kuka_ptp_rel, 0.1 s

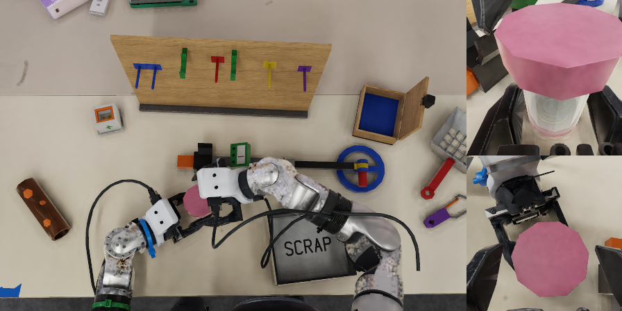R joints -61 -26 53 2 27 35 48, 256 95 80, -12 78 -61, 99 15 1, 77. L joints -1 28 -3 2 -13 -4 -54, 256 94 30, 50 -82 -27, -86 -52 -1, 46. Camera 72 33 959, 29 0 -96, 0 -100 0

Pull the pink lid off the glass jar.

R: PTP_REL {A1 -0.11, A2 -0.03, A3 -0.02, A4 0.06, A5 0.07, A6 0.02, A7 0.13}
R: GRIP(74.1)
L: GRIP(0.9)
